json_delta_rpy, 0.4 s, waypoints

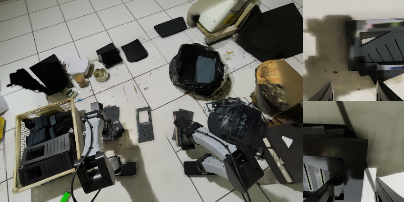R 131 -145 23, 0 0 -100, -99 -11 0, 45. L 172 281 91, -1 -1 -100, 100 4 -1, 46. Camera -85 28 963, 47 1 -88, -1 -100 -2

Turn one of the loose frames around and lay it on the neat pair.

{"right": {"position": {"x": 0.0, "y": -1.3, "z": -1.1}, "rotation": {"roll": -0.1, "pitch": 0.5, "yaw": 0.3}, "grip": 0.07}, "left": {"grip": 0.46}}
